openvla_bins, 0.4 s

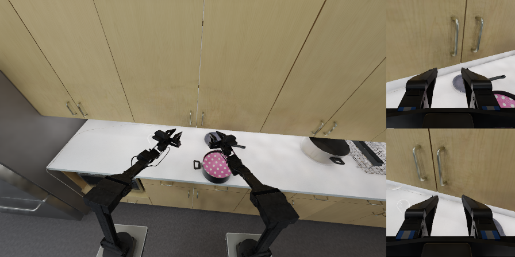R 129 29 931, -35 -65 68, 94 -22 28, 43. L -95 18 937, 51 -57 64, 86 37 -36, 42. Camera 1087, 3 -71 -71

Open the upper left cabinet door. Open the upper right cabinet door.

110 107 151 127 119 119 149 152 112 153 126 138 138 148
